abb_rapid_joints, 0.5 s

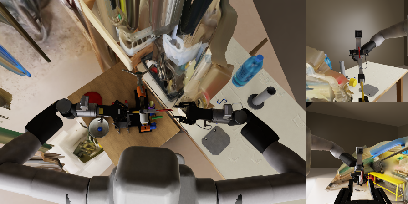R joints 54 81 -84 -114 85 -37 59, 287 -89 331, 0 96 26, 100 -1 6, 31. L joints -68 79 97 -110 -73 -29 -57, 299 93 259, -3 -100 -1, -100 3 -5, 3. Camera 46 10 1223, 30 -1 -95, 3 -100 1
T_ROB_R: MoveAbsJ [54.3,81.1,-83.9,-113.8,85.2,-36.8,59.1], vmax, fine, tool0;
T_ROB_R: g_MoveTo 31.2;
T_ROB_L: MoveAbsJ [-67.5,79.3,97.4,-110.0,-73.0,-28.7,-57.3], vmax, fine, tool0;
T_ROB_L: g_MoveTo 3.5;

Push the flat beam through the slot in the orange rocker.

T_ROB_R: MoveAbsJ [46.1,87.1,-90.4,-117.7,67.1,-41.9,43.8], vmax, fine, tool0;
T_ROB_R: g_MoveTo 31.6;
T_ROB_L: MoveAbsJ [-67.7,90.2,97.5,-109.4,-73.6,-27.1,-65.8], vmax, fine, tool0;
T_ROB_L: g_MoveTo 0.0;
